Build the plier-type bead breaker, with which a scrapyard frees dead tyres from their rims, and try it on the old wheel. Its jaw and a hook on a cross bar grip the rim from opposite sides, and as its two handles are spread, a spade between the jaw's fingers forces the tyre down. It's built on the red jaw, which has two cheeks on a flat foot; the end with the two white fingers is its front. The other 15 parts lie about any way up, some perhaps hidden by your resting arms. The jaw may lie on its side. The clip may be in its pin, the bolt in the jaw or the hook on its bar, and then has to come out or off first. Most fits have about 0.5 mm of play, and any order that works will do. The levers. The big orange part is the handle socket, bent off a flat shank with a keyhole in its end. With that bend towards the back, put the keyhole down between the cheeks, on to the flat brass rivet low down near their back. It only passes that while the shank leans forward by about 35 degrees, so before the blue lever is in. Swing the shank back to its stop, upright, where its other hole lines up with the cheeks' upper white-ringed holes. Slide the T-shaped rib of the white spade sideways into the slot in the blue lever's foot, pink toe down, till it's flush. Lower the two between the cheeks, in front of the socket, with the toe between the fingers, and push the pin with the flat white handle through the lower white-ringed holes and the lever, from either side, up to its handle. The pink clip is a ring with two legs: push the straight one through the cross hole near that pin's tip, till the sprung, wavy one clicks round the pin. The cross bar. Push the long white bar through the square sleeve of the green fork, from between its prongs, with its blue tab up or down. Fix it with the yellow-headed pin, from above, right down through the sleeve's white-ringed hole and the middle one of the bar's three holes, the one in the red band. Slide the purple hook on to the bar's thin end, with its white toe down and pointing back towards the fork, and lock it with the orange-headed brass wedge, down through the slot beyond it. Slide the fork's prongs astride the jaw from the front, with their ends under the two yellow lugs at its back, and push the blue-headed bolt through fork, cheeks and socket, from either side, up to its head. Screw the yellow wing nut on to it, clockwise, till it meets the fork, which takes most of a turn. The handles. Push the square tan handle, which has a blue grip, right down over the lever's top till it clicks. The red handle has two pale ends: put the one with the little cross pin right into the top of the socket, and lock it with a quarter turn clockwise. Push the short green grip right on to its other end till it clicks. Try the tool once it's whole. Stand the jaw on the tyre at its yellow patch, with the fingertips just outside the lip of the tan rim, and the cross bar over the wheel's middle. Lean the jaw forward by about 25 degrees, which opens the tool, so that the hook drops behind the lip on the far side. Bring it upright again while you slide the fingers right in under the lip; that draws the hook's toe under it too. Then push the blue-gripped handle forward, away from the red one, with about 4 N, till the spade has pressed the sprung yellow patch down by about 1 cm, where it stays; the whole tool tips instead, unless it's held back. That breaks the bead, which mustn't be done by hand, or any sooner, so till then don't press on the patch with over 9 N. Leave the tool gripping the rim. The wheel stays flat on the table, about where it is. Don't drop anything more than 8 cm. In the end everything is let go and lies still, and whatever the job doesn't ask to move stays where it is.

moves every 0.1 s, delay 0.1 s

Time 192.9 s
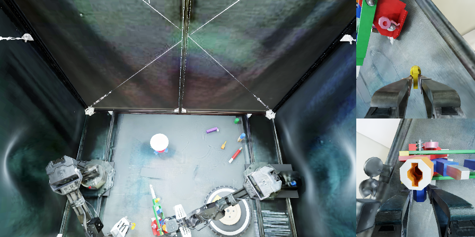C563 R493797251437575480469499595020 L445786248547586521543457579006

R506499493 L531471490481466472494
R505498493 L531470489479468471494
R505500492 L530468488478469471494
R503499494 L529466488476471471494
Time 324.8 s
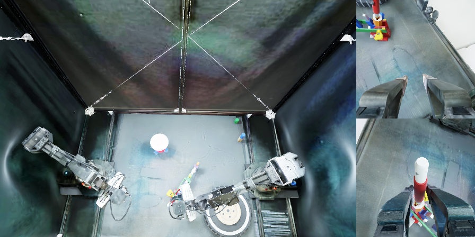C563 R496765277427568502479474594017 L440754279548583471552500585022

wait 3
R500501501
R501501500
R501503501
R500502500
R500503500
R500503500
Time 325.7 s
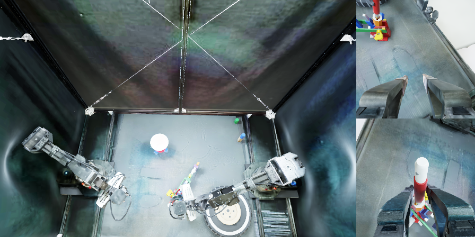C563 R497766277427568502479474594017 L440754279548583471552500586022

R501505501
R500506503
R501508503
R501509505
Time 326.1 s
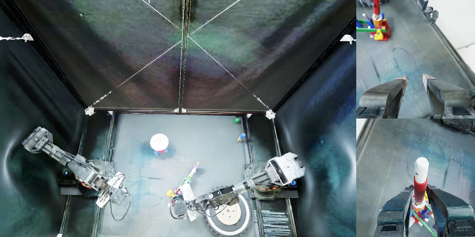C563 R497767277427568502479474594017 L440754279548583471552500586022

R501508504
R501508504
R501509505
R501509505
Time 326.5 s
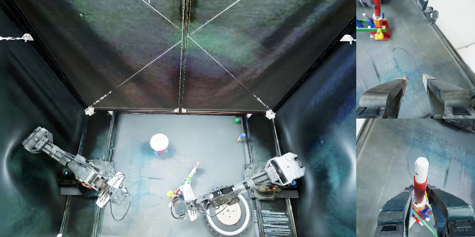C563 R498769277426568502478474594017 L440754279548583471552500586022

R500509505
R501509505
R501509506
R500506504
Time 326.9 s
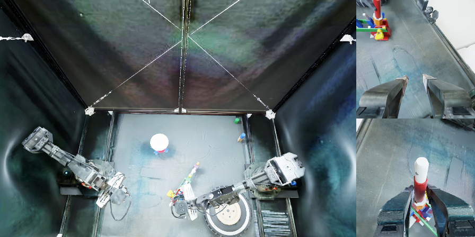C563 R498771278426568502478474594017 L440754279548583471552500585022

R500506504
R499504504
R499504504
R500504504
R500505503
R500500500500500500490
R500500500
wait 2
R501502501502508502490
R501502503503515504490
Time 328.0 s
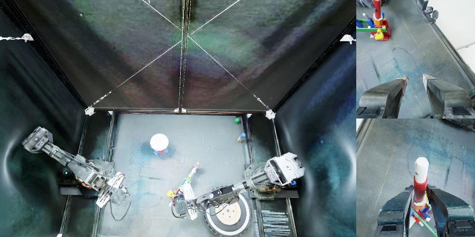C563 R498771279426567504482475595017 L440754279548583471552500585022

R501503501506521507490
R500502501508524508490
R500501500509526509490
R500500500508528509490
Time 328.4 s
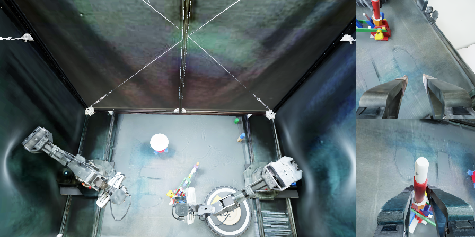C563 R500771279425557533517467593017 L440754279548583471552500586022

R501500501507529509490
R501500502507529509490
R501501501506529509490
R501500501506530509490
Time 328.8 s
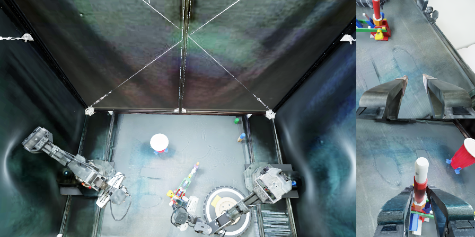C563 R501771278436545563551464578017 L440754279548583471552500586022

R502500502506530509490
R502500502505530510490
R502500503505531510490
R502500502505531510490
